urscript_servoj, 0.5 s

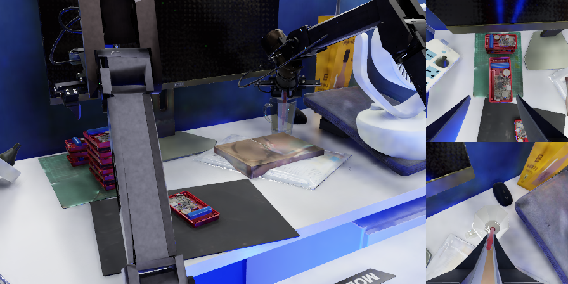R joints 6 128 107 -28 29 30, 579 -334 122, 59 -45 -67, -59 -81 2, 8. L joints -13 127 129 -61 -6 -10, 536 197 174, 50 -1 -86, -2 -100 0, 80. Camera -327 438 427, 81 -48 -35, -51 -86 -1
servoj([0.1029, 2.2319, 1.8636, -0.4954, 0.5086, 0.5313]) # right
rq_move(231) # right
servoj([-0.2279, 2.2211, 2.2434, -1.0566, -0.1058, -0.1810]) # left
rq_move(24) # left

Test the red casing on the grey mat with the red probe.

servoj([0.1027, 2.2367, 1.8728, -0.4965, 0.5051, 0.5348]) # right
rq_move(162) # right
